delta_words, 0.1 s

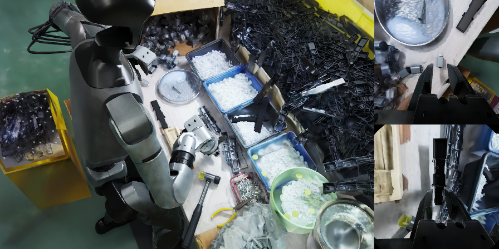R 76 960 556, 22 90 38, 81 -38 44, 22. L -152 955 836, 30 92 -24, -61 -1 -79, 27. Camera 995, 0 83 55, 100 0 0

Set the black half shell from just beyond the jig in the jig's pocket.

R left 5 up 17 tipnear 1 tipleft 3 close 22 L right 0 tipaway 0 close 1
